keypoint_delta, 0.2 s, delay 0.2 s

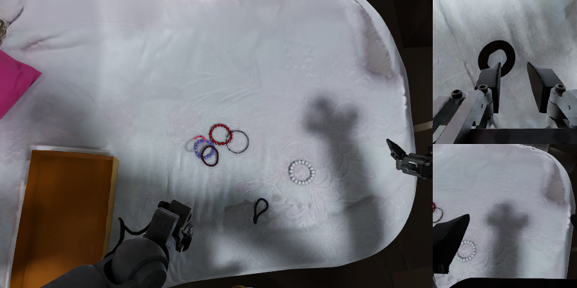R 378 806 313, -25 57 78, 95 1 30, 98. L -77 1063 183, 21 88 42, 90 -1 -43, 29. Camera 1104, 0 94 34, 100 0 0

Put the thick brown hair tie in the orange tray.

L505532515495501502503500497
